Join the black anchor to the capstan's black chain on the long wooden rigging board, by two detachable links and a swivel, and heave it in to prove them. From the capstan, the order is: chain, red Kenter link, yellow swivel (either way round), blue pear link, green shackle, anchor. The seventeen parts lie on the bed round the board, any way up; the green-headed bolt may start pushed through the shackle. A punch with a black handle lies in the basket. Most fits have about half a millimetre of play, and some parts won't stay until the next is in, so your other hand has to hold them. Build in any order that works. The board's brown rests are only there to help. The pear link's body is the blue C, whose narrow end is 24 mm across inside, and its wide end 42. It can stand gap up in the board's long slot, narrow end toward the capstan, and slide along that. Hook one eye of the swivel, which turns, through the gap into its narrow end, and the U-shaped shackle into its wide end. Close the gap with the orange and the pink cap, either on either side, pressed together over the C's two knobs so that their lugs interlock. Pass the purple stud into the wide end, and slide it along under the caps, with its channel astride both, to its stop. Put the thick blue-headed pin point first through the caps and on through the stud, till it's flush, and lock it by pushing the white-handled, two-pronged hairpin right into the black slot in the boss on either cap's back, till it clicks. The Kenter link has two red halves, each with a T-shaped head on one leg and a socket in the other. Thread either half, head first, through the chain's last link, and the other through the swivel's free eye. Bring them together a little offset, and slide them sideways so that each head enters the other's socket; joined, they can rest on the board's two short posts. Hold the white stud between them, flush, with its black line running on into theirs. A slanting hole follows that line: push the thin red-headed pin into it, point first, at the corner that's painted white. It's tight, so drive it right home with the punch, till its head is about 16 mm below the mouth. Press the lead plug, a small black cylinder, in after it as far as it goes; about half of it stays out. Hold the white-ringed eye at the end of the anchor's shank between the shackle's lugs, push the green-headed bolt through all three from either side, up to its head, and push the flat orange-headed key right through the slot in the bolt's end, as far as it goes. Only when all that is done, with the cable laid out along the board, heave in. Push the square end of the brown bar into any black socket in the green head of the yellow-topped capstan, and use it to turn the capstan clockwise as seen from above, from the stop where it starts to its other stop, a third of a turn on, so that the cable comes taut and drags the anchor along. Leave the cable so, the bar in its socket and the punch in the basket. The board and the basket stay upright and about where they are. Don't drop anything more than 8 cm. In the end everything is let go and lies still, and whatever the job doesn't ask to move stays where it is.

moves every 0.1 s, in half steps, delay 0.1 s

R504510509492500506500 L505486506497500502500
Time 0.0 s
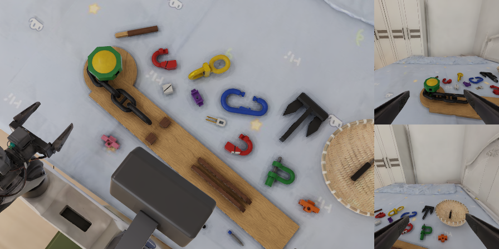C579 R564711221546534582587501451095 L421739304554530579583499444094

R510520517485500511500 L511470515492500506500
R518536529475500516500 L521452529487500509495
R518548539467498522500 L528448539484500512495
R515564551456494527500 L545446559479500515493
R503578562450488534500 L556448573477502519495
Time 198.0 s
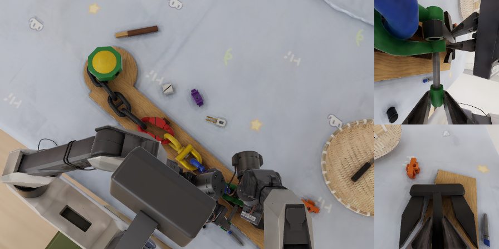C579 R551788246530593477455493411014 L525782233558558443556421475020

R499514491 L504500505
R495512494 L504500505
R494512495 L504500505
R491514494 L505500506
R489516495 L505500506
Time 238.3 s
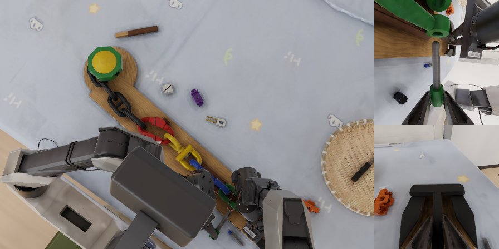C579 R557789230543581461432500427014 L517783227554548431542413472020

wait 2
R500502497
R500506497498498501490
R502508499
R502510496
R502506496
R504504495
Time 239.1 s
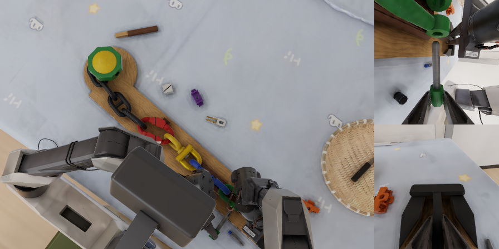C579 R557791230543582461433500426014 L517783227554548431542413472020

R504502495
R504500495
R502500496
R502500496
R502500496
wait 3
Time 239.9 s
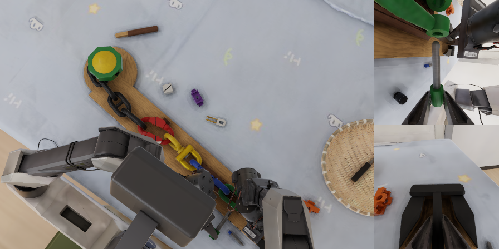C579 R558791230543581460433499426014 L517783227554548431542413472020

hold
R500500500500500500514
R500500500500500500513
R500500500500500500509
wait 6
R502500499510500510500
R502498499521500522500
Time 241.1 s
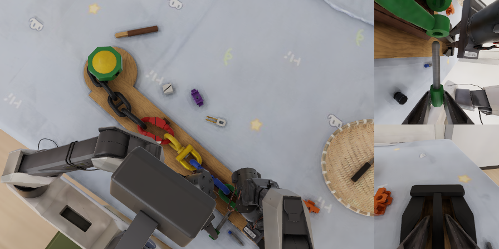C579 R558792229541583462434498425026 L517783227554548431542413472020

R504492499526504526500
R504490502528504524500
R506492501528502524500
R504492499528502524500
R504492499527504523500
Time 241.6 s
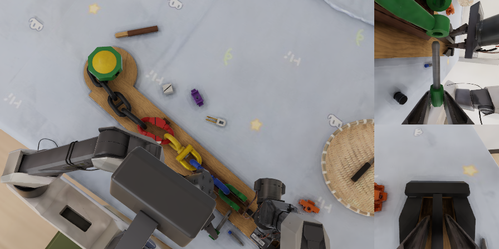C579 R558792229517597483434498425026 L517783227554548431542413472020

R504494499525504524500
R504496499525502524500
R504496499525502524500
R504498499525504524500
R506498498525504524500
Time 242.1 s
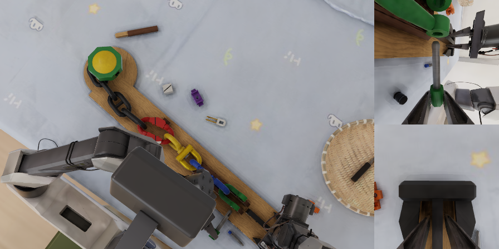C579 R558791229495600503434499425026 L517783227554548431542413472020

R505500496523502525500
R504502495522502523500
R504504495512504513500
R502502496
R497502500
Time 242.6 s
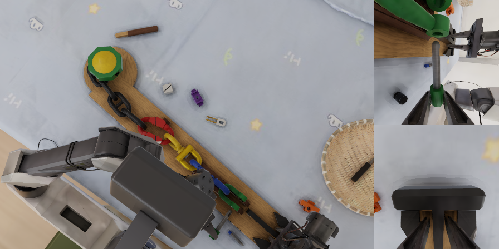C579 R559792229481597517433500426026 L517783227554548431542413472020

hold
hold
R498500501501500502474
R500500500500500500474
R500500500500500500487
R500500500500500500487
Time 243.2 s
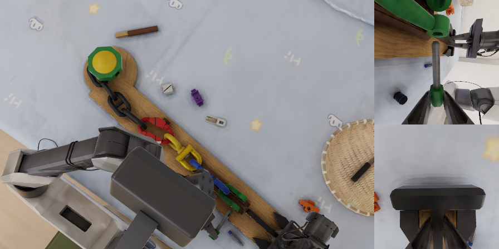C579 R559792229480596518433500426014 L517783227554548431542413472020

R500500500500500500487
R501484502
R501468504
R503456508
R508454514506500495490
R507468512505500496490
R504484509
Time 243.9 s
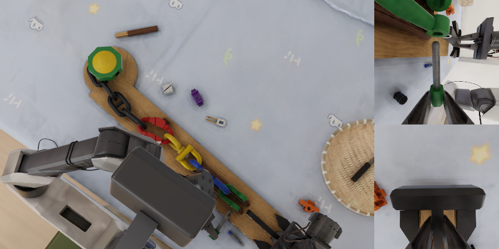C579 R558785228479596517433498426014 L517783227554548431542413472020

R503494508
R502494506
R502494506
R502494506
R502496506
R501498504
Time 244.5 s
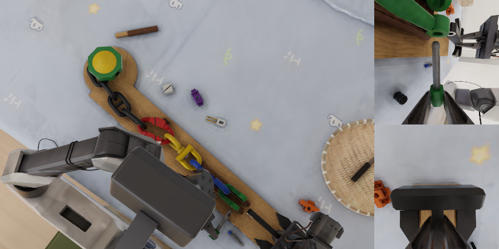C579 R559784229480596517433499426014 L517783227554548431542413472020

hold
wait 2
R493492508504498502490 L500500500510502510490
R485484516508498507490 L500500500519502519490
R483478520509498509490 L506488498520504520490
R483478520509498509490 L508484497519504519490
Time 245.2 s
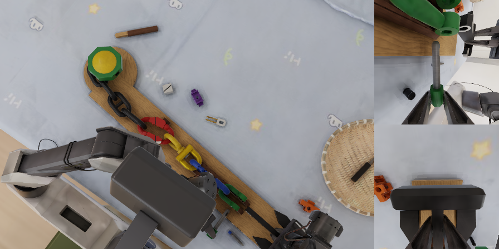C579 R556782231477595520434500425014 L516785228546562436552423463020

R480490520507496510490 L506490498517504520490
R479500518507496510490 L502494496513504518490
R481506514504498509490 L504496495512502513490
R488508507502498506490 L502498496508502507490
R489506505502498506490 L501500494505502506490
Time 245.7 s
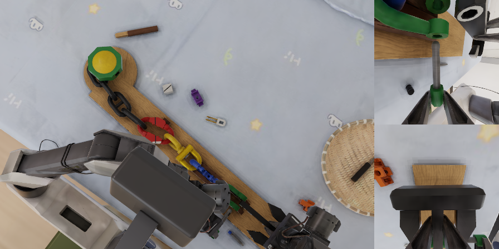C579 R552780235470592525436500424014 L517783228536574444560435453020

R488506507502498506490 L498504497507502510490
R486506508502498506490 L499502496507502510490
R486506508502498506490 L499502496507502510490
R486506508503498508490 L500502497507502510490
R488506504 L499502496505502506490
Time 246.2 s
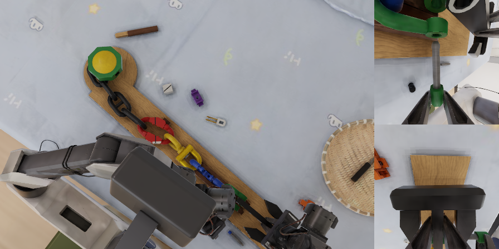C579 R550780238466590528437500423014 L516783228529580448565444449020

R494506499 L499502496509502513490
R496504498 L496504498517502523490
R498504497 L502502493511502515490
R498504497 L504502492
R498504497 L499506496
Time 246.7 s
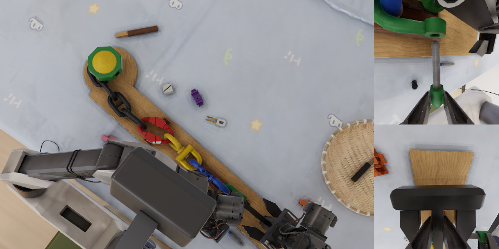C579 R550781238465589528437499423014 L516783228520587454569454444020

R498502497 L499504498
hold
hold
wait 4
R502504499499504498490 L500500503503500500490
R504508495 L501498504506500501490
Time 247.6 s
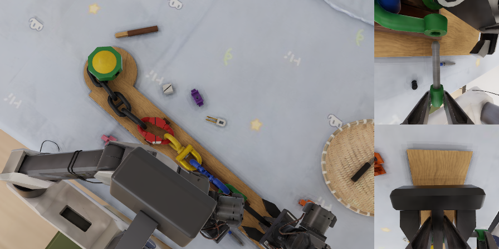C579 R549781238465589528436499423014 L516784228520587455570456444020

R502514493
R504520495
R502524496
R500522497
R500516497
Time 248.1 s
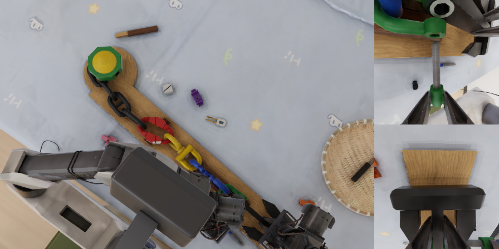C579 R549785238465589528435499424014 L516783228519588456570456443020

R500514497
R499514496
R499514496
R499514496
R500510497
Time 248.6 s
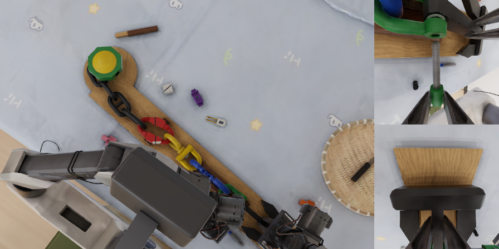C579 R549788238465590528435499424014 L516783229519588457570457443020

R500506497
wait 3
R503498498
R506496498
R506496501
hold
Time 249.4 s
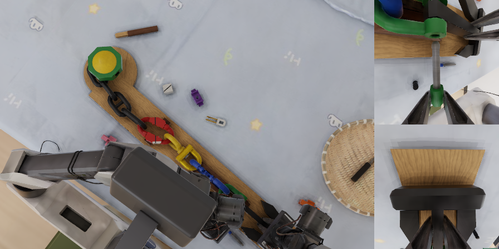C579 R549789237465590528435498424014 L516783229519588457570456443020

hold
hold
L504502505
R501496502503500498490 L507502510
R501496502 L507502510
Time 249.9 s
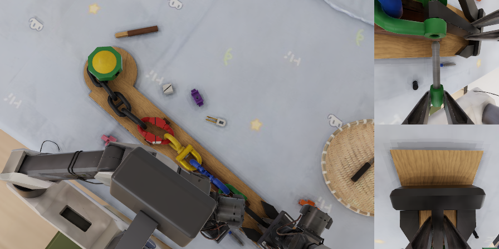C579 R550788237465590528435499424014 L517783228519588457569457443020

L507502510
L507504512502500499490
L508504511
L510502510
L511502512
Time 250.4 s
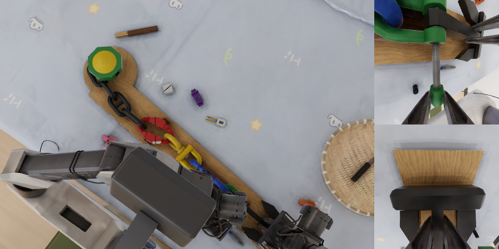C579 R550788237466590528435500424014 L519784231519588457569457442020

L511502515
L508500511
L508500511
L508500511
L510500510
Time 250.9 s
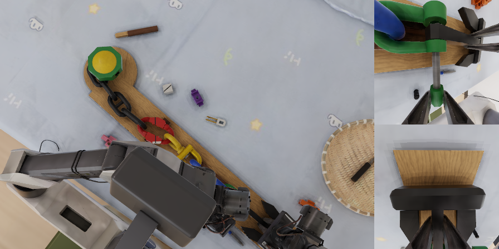C579 R550788237466590528435500424014 L520784233520588457569457442020

L510500510
L511502512
L509502513
L511502515
L511502515
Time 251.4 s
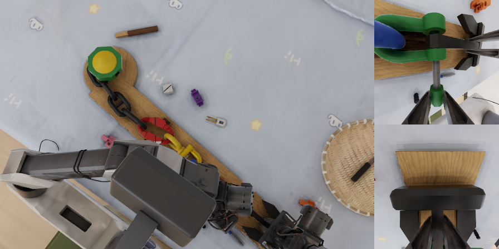C579 R550788237467590529435500424014 L522784235520588457569457442020

L508502511
L508502511
L509502513
L508502511
L508502511
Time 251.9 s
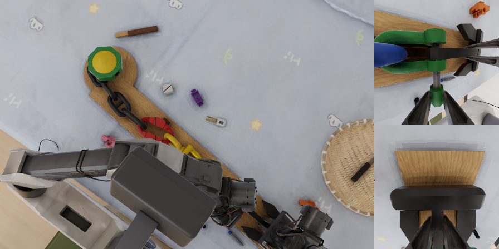C579 R550788237466590529435500424014 L524784237520588457569457442020

L509502513
L509504513
L509504513
L509502513
L508502511
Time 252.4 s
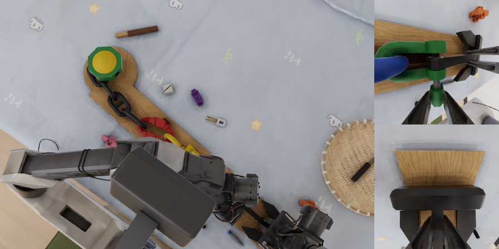C579 R550788237466590529435500424014 L526784240520588457569457442020

L508504511
L508502511
L508502511
L506502508
L502504503
